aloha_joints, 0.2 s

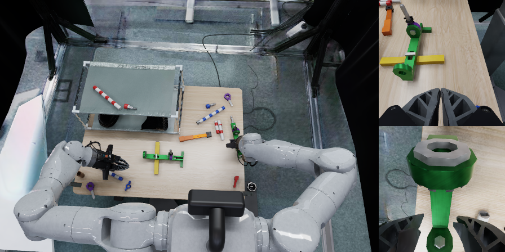R joints -18 -46 -27 -98 -65 -11 39, 439 -156 46, 42 8 -90, -19 98 -1, 41. L joints 71 -9 -34 -78 -33 -30 -63, 269 346 104, 0 -71 -71, -100 0 0, 0. Camera -23 53 1304, 38 2 -92, 5 -100 0
[1.247, -0.160, -0.600, -1.354, -0.584, -0.529, -1.107, 0.00, -0.311, -0.799, -0.479, -1.714, -1.129, -0.194, 0.689, 0.52]

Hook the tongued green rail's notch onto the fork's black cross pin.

[1.247, -0.160, -0.600, -1.354, -0.584, -0.529, -1.107, 0.00, -0.332, -0.825, -0.480, -1.668, -1.133, -0.185, 0.670, 0.53]
